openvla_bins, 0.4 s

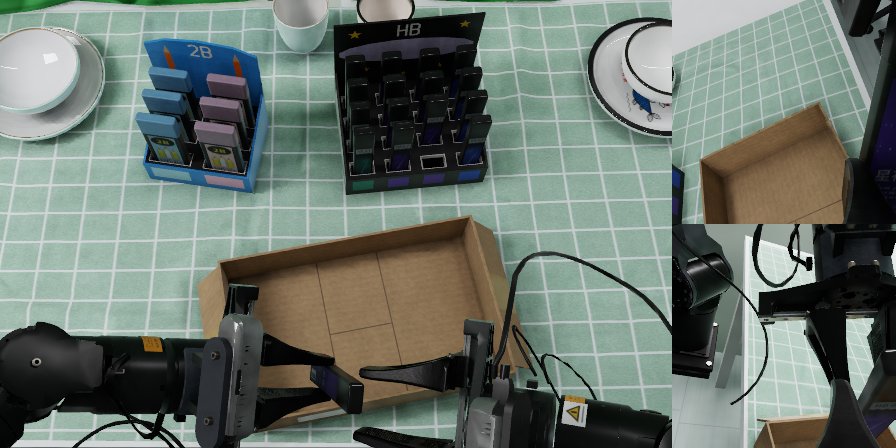R 31 137 563, -93 -8 36, 10 -99 4, 39. L -18 128 624, 88 10 45, -10 99 -3, 22. Camera 851, -1 -39 -92

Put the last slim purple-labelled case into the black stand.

128 128 128 128 128 128 0 128 128 128 128 128 128 0
